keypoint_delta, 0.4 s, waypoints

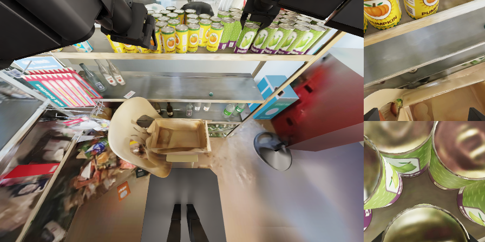R 274 165 519, 22 84 50, 92 0 -40, 53. L -109 151 351, 23 77 60, 94 0 -35, 64. Base. Camera 246, 1 87 49, 100 -1 0

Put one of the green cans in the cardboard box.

R501481498536501481461501514 L499500500498500501507500500 B500500500
